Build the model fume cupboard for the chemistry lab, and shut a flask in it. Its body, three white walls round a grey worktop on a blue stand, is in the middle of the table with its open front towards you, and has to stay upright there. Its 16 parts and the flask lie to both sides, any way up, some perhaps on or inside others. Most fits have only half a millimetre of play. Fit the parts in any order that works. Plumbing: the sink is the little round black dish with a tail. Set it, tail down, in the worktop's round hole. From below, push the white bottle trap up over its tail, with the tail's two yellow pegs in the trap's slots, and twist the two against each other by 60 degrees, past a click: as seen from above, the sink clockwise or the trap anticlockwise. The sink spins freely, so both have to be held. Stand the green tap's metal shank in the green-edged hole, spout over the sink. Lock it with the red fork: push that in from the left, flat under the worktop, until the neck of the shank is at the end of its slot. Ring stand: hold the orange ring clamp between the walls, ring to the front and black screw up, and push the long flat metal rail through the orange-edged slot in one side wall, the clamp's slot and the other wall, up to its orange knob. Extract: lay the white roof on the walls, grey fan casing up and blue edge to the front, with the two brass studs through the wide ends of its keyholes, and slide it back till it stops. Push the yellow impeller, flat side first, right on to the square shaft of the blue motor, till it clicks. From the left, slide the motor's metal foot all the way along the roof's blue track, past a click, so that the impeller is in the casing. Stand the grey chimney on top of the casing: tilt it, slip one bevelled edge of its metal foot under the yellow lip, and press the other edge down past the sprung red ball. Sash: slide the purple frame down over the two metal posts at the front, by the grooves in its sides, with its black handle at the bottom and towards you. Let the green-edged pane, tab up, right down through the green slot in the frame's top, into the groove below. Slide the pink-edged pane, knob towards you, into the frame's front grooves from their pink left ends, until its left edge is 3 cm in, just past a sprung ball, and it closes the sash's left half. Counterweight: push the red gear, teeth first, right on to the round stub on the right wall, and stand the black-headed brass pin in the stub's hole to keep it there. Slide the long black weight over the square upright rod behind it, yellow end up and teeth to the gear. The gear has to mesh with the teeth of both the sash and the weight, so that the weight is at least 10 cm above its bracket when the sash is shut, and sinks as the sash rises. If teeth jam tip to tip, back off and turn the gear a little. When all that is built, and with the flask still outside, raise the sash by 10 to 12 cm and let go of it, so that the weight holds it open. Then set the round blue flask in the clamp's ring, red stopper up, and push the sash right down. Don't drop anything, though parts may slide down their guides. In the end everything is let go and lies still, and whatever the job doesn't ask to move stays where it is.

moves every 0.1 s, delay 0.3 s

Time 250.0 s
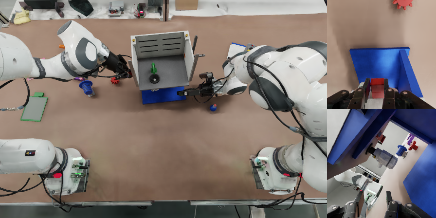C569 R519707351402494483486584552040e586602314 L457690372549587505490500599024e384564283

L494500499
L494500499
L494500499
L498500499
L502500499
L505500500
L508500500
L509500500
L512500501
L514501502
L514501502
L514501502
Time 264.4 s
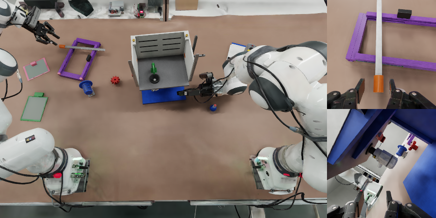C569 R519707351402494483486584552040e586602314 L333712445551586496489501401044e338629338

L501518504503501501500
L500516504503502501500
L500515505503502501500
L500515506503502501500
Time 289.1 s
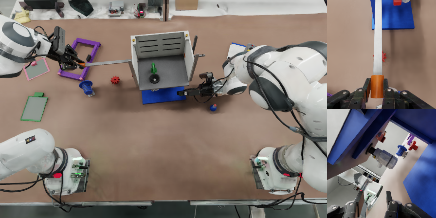C569 R519707351402494483486584552040e586601314 L396681379548587507512501401022e380562273

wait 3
R513500502497502497500
R526500505494504494500
R540499507490506492500
R550496508488507490500
R552493506488507490500
R553492504488507490500
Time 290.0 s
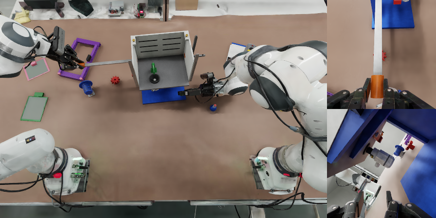C569 R523709353401497487491586550040e588600314 L396681379548587507512501401022e380562273

R552491502487506490500
R552492501487506490500
R538492499490504492500
R538492500490504493500
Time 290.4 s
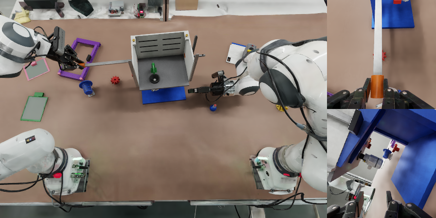C569 R535709356400505495503591541040e593595314 L396682379548587507512501401022e380562273

R540493500490504492500
R546494502488505491500
R537492501491503493500
R538490502491504493500
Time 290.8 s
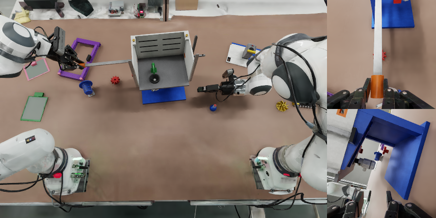C569 R548709358401514502514594531040e598589313 L396682379548587507512501401022e380562273

R540491502490504493500
R546492503488505491500
R536491502491504494500
R538490503491505494500
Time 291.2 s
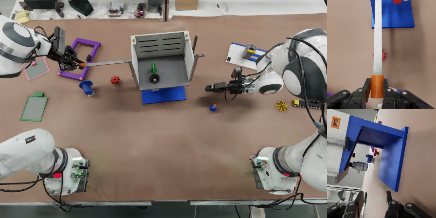C569 R559710359403523506523595521040e603585311 L396682379548588507512501401022e380562273

R540491503490505493500
R546493503489506492500
R535491503492504494500
R537489503491505494500
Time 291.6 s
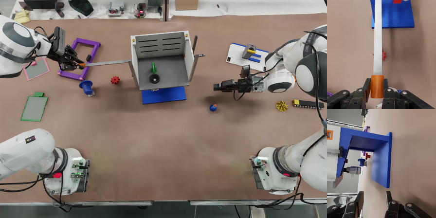C569 R572710361406532509533594509040e609580309 L396682379548588507512501401022e380562273

R539490503490505493500
R546491504489506492500
R535490504492504495500
R536490504492505495500
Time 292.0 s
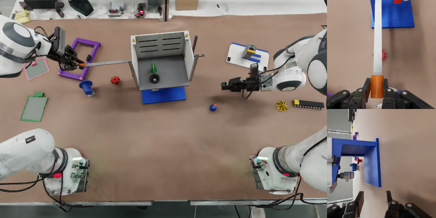C569 R583710363410541512541591498040e614576306 L396682379548588507512501401022e380562273

R539491504491505494500
R546493504489506492500
R535491504492504494500
R537490506492505494500
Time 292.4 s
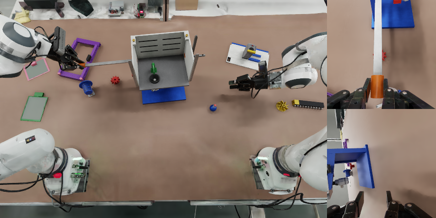C569 R593710365413548514547588489040e618574304 L396682379548588507512501401022e380562273

R539491507491505493500
R546492509489506491500
R536491509492504494500
R537490511492505494500
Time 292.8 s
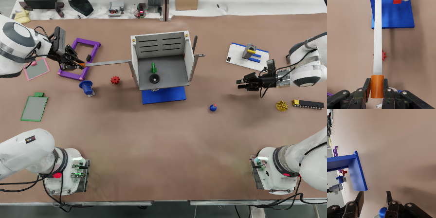C569 R605711365419557514553581476040e622572302 L396682379548588507512501401022e380562273

R541491510491505493500
R548493510489506491500
R537492510492504493500
R539491511492504493500
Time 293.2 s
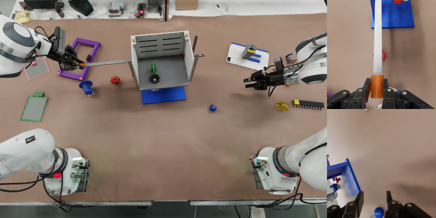C569 R616711367424564514557575465040e625570301 L396682379548588507512501401022e380562273

R542492510491505492500
R549493510489506490500
R539494509492504492500
R541494510491504492495
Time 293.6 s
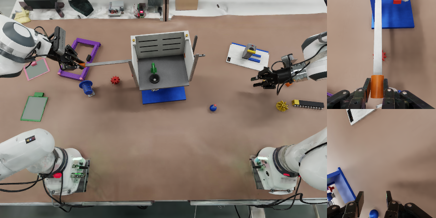C569 R626710369429570513559568456040e627570301 L396682379548587507512501401022e380562273

R545497509490505491495
R553498510488506489495
R544500508490504490500
R547502508489503489500
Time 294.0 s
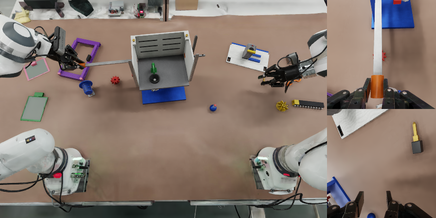C569 R637709371435576511560559446035e628570301 L396682379548587507512501401022e380562273

R549503507487503488500
R555504507485504487500
R545503506487503489500
R547503506487503490500
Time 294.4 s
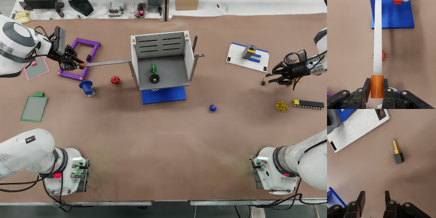C569 R648708373442581510560551438035e628571303 L396682379548587507512501401022e380562273

R549502505486504489500
R555501505484505488500
R545501504487503490500
R546500504486503490500
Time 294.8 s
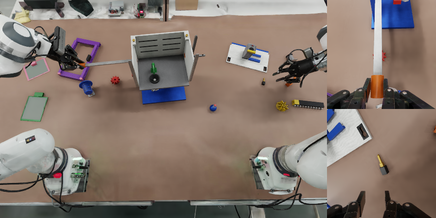C569 R660709375449586506559540430035e627574308 L396682379548587507512501401022e380562273

R548501504485503489500
R554501505483504488500
R543501505486503490500
R542502504486503491500
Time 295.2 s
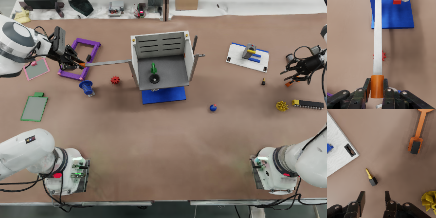C569 R671709377456590501557529423035e626578314 L396682379548587506512501401022e380562273

R538502503486502491500
R537502502487502491500
R534501503488502492500
R530500502489501493500
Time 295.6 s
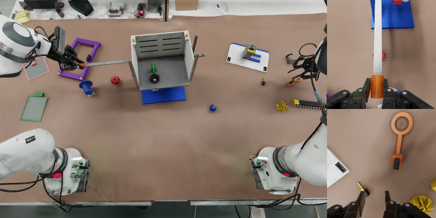C569 R681709379462592497554519418035e626583319 L396682379548587506512501401022e380562273

R526500500489501494500
R522499500490500495500
R520499499490500495500
R518499499491500495500
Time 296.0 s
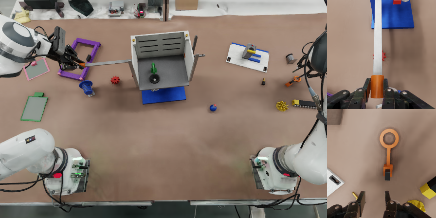C569 R689709380467594493551511415035e627586323 L396682379548587506512501401022e380562273

R518499499491500495500
R517499499491499495500
R515499498491499496500
R512499498492499497500
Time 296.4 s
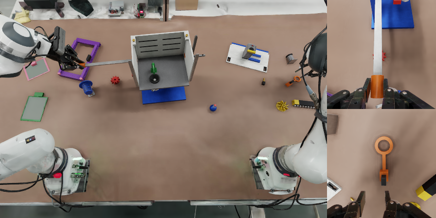C569 R693709381469595490550507414035e628589325 L396682379548587506512501401022e380562273

R510499498493498497500
R509499497493498497500
R508498497493498497500
R508498497493498497500
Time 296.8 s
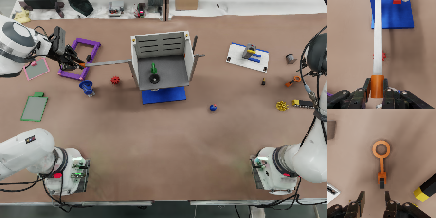C569 R695709381470595489549505413035e628590327 L396682379548587506512501401022e380562273

R507499498495499498500
R506500499496499498500
R505500498
R503499498
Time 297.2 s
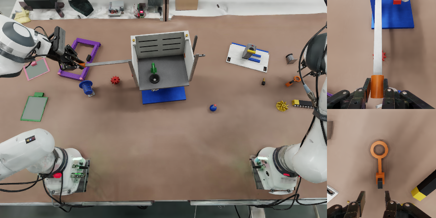C569 R696709381472595485550501413035e628592328 L396682379548587506512501401022e380562273

R501498499
R499497499
R498497499
R497498500
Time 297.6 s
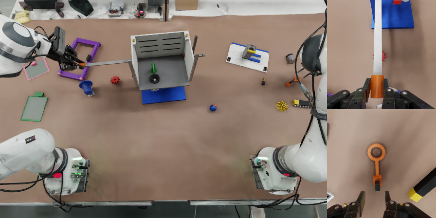C569 R697710380473595482551498414035e628594329 L396682379548587506512501401022e380562273

R497498500
R496499500
R496499500
R496499500
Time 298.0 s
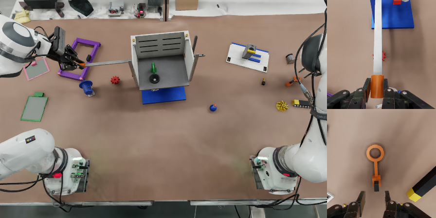C569 R698709380473595482550497414035e628594329 L396682379548587506512501401022e380562273

R497499500
R498499499
R498499499
R499499499
R498499499
R498499500
hold
R496510498
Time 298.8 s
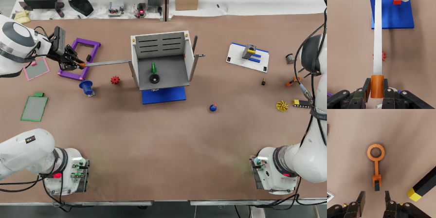C569 R697709380473595481550497414035e628594329 L396682379548587507512501401022e380562273

R493522495501501500500
R494522496
R493527497
R493527500
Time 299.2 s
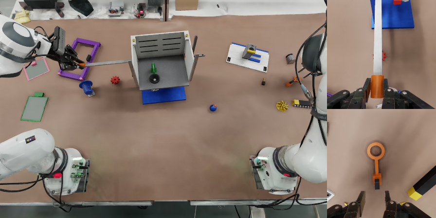C569 R697710379472594482550498414035e628593329 L396682379548587507512501401022e380562273

R494527502503500501500
R496526502503500501500
R499521503
R501519504
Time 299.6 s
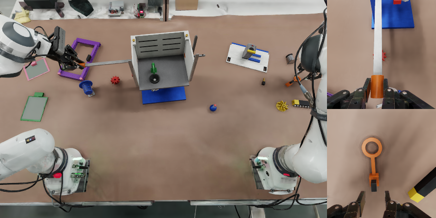C569 R694716377472594481550497413035e627593329 L396682379548587507512501401022e380562273

R503518504
R503519505
R504520504
R504521504
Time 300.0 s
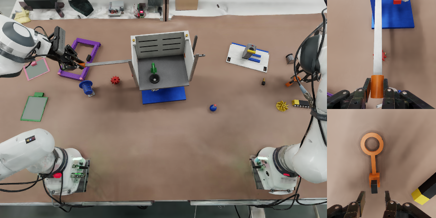C569 R691719376472594481549498413035e626594329 L396682379548587507512501401022e380562273

R505521504
R506519504
R507516504
R508514505
